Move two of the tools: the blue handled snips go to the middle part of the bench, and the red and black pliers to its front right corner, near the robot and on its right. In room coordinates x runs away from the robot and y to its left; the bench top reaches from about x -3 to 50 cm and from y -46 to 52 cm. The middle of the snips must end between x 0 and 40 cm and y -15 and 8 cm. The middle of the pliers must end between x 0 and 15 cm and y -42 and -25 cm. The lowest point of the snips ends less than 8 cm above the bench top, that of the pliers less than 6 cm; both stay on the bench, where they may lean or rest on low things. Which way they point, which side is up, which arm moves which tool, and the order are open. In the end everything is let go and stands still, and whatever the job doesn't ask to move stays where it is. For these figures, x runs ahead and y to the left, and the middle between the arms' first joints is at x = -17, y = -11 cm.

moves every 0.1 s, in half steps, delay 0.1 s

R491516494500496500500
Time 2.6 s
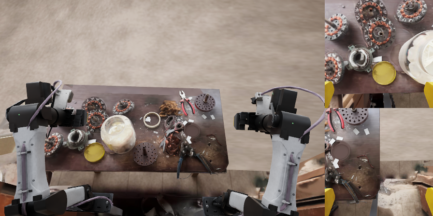C559 R591667337502587549600500496094 L414670342501589546600501496094

R485532486498490500500
R478544478498486500493
R471540474502480499493
R465540473504478499492
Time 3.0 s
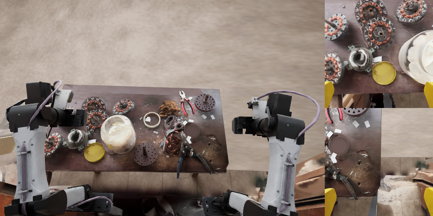C559 R589676335500589545600500500087 L414670342501589546600501496094

R465542475504478499500
R465544475504478501494
R465546475502478500500
R465546475502478500494
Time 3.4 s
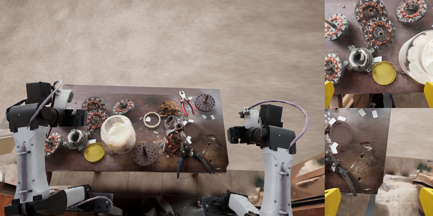C559 R585685330496590544600500510080 L414670342501589546600501496094

R464544477504478501500
R464544477504478501494
R464546477503478503500
R464546477501478502494
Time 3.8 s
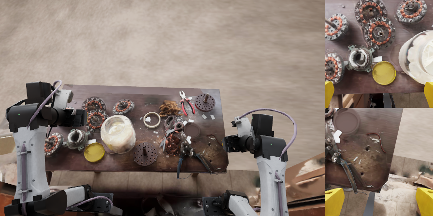C559 R580694326492590543598499520072 L414670342501589546600501496094

R466548477501478502500
R466546477502478500494
R466548477502478500500
R466548477501478502494
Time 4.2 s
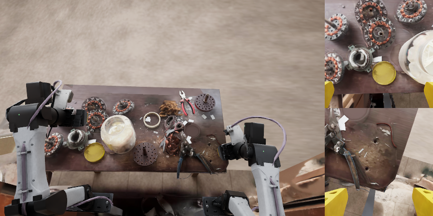C559 R575703322488591540596500530064 L414670342501589546600501496094

R466548477501478502500
R466548477501478502494
R466548477503478503500
R466548477501478502494
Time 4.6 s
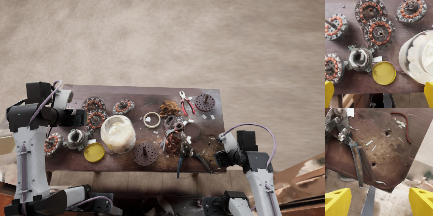C559 R571713318484591537592500539057 L414670342501589546600501496094

R466546477501480502495
R475530486501486502500
R478524489503488503500
R482520491503490503500
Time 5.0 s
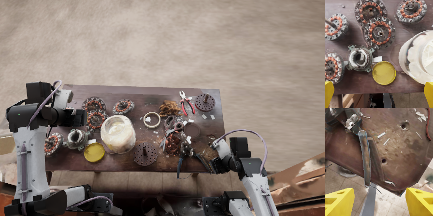C559 R567720314481592535588500547052 L414670342501589546600501496094

R482522489501490502500
R483520492501490502500
R486512497503492503500
R486510497503494503494
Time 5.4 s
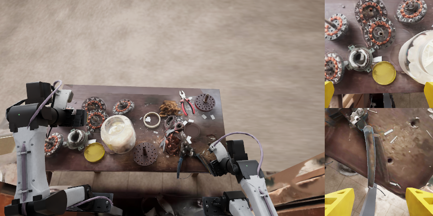C559 R566724312480592533586501550052 L414670342501589546600501496094

R486508497503494503494
R487510495503494503500
R489512495503494503500
R489510495503494503500
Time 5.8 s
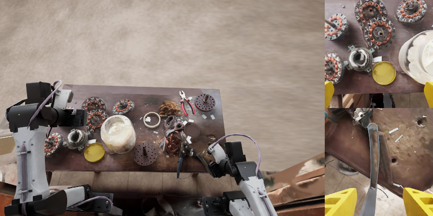C559 R565726312479592533585500553047 L414670342501589546600501496094

R490504498
R492500500
R493498502
R493498502
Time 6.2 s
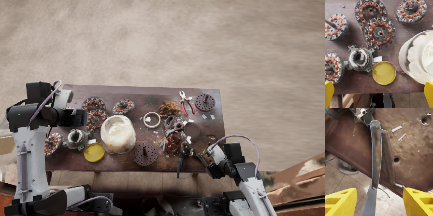C559 R564727311479592533584501554047 L414670342501589546600501496094

R493496502
R493496502
R493498502
R494500501
hold
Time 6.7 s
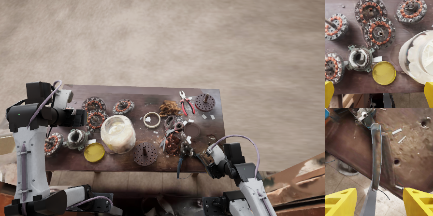C559 R564727311478591534584500555047 L414670342501589546600501496094

hold
hold
hold
R494516507
R488530516500504500500
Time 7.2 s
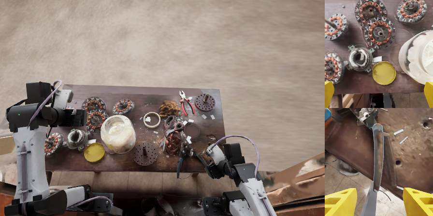C559 R563727312477591535583500555047 L414670342501589546600501496094

R486546517496506499500
R488556516492510498500
R494560515491510496500
R499556512493510494500
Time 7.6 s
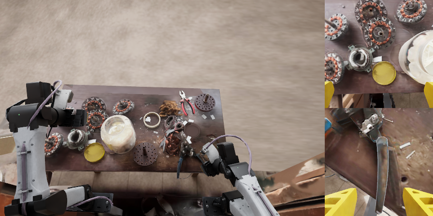C559 R558734316474589536583502556047 L414670342501589546600501496094

R504544509495510495500
R505538505493508494500
R506530508497508495500
R507528506498506493500
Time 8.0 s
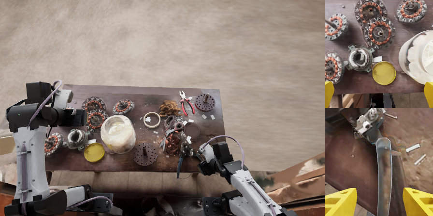C559 R557741318474590535583503555047 L414670342501589546600501496094

R507524504496506493500
R507522504496506493500
R507522506498506493500
R509522504497506495500
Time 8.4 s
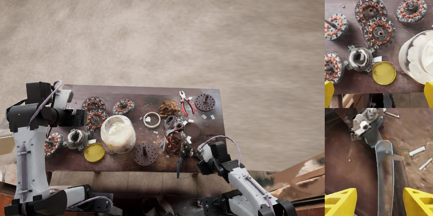C559 R556743319475590534584503555047 L414670342501589546600501496094

R510520502497506495500
R510514500497506495500
R510510500498506493500
R510508500498506493500
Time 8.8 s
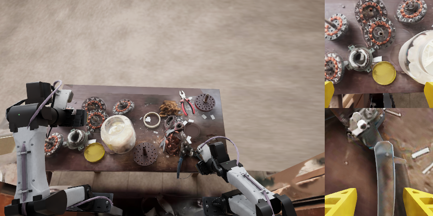C559 R556745319475591534584503555047 L414670342501589546600501496094

R510506502499506494500
R512506503499506496500
R512506501499504496500
R510506500499504496500
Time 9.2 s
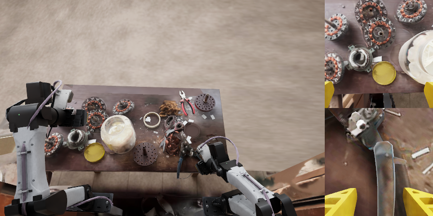C559 R556746319476591534584502554047 L414670342501589546600501496094

R508502502
R506502501
hold
hold
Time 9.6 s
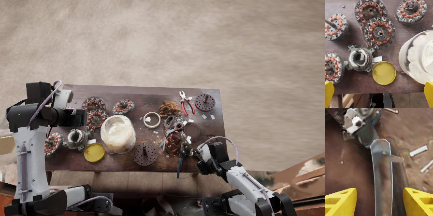C559 R557746319477591534584501554047 L414670342501589546600501496094

hold
R502500499498500500460
R502500499498500500460
R499500498498500501476
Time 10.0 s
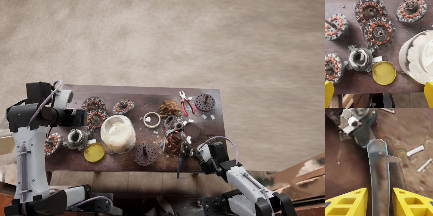C559 R557746320478591535585500553017 L414670342501589546600501496094

R499500498498500501484
R499500498498500501484
R499500498498500501484
R511494497
R523488497
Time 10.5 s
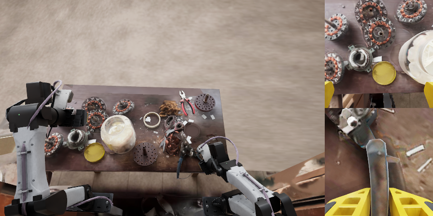C559 R557746320478591534585501552017 L414670342501589546600501496094

R527474498
R524462504506496499490
R511436513509494498490
R499414522512492501490
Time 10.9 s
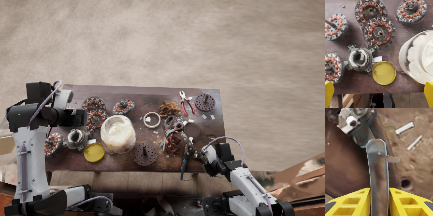C559 R563744315480594527587504550017 L414670342501589546600501496094

R492400533518492502490
R489390545524494504490
R489402545526496504490
R490418541524496504490
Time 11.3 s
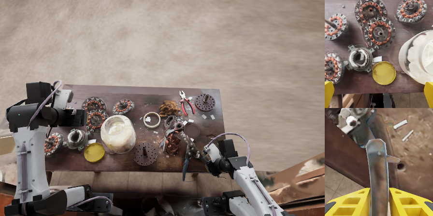C559 R563734315480595526586504551017 L414670342501589546600501496094

R490438535519496505490
R490450533519496505490
R491458531519496505490
R491460529517496504490
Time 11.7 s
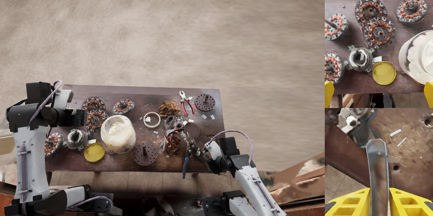C559 R563731315480594527586504551017 L414670342501589546600501496094

R491460529517496504490
R491460529517496504490
R492466525516496504490
R492478517512496503490
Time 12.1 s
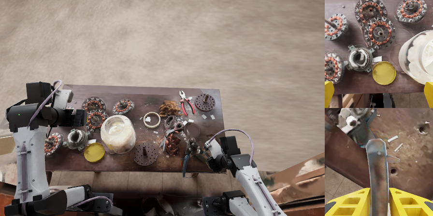C559 R563727318479593532586501552017 L414670342501589546600501496094

R494490509505498503490
R495496503
R495496503
R496498501
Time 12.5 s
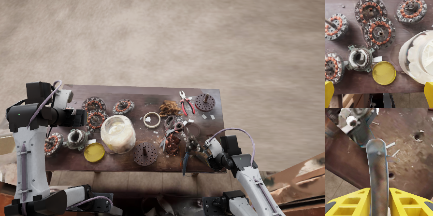C559 R562726319478592533585501553017 L414670342501589546600501496094

hold
hold
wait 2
R492498517500504500490
R481494535500508500490
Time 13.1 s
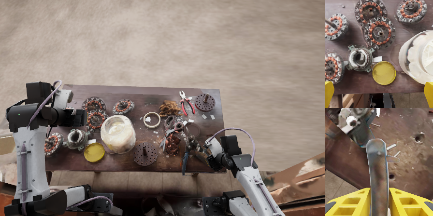C559 R562726320478591534585501553017 L414670342501589546600501496094

R476494548498514500490
R477498552495518497490
R479500553493522494490
R481500555495524495490
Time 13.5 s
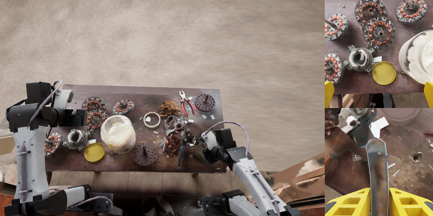C559 R556724329477591536587502550017 L414670342501589546600501496094

R479500554497526495490
R479500554497526495490
R477502554496526493490
R479502554498526493490
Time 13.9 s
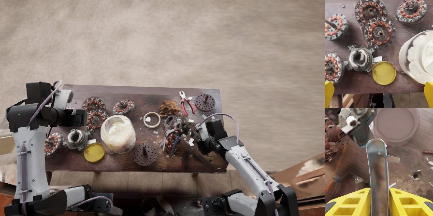C559 R550722338480591536591503542017 L414670342501589546600501496094

R477504554498526493490
R475504554498526493490
R471506553499526494490
R469506552500526492490
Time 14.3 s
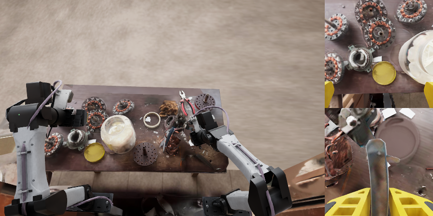C559 R544721347482591537594504535017 L414670342501589546600501496094

R469508550500526492490
R467510550500526492490
R469514544498526491490
R465516541498526491490
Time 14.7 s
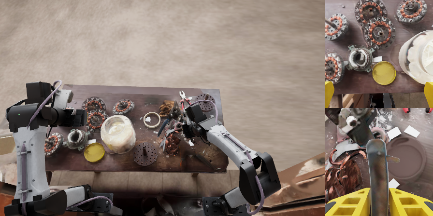C559 R535721355485591538596504527017 L414670342501589546600501496094

R464518539498526489490
R462518536500526490490
R461520532500526490490
R462522530500528490490
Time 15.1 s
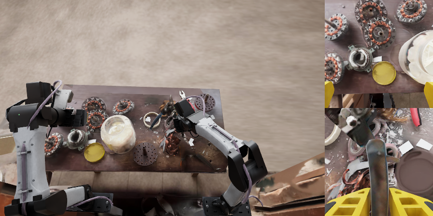C559 R526722361488592538598505519017 L414670342501589546600501496094

R460526527500528490490
R459526525500528490490
R460528521501528488490
R458528519503526488490
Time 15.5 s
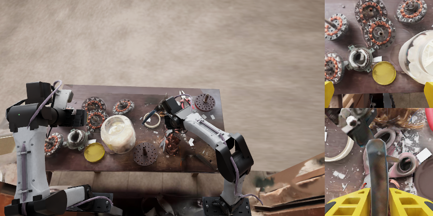C559 R516724365492592538599505510017 L414670342501589546600501496094

R457530516505526489490
R462532513505526489490
R481528510503522486490
R488526507503522486490
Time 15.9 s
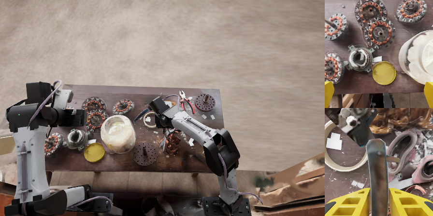C559 R506727366494593538600505503017 L414670342501589546600501496094

R490522508505520487490
R487522509507518487490
R490524506505516487490
R501522504505514487490
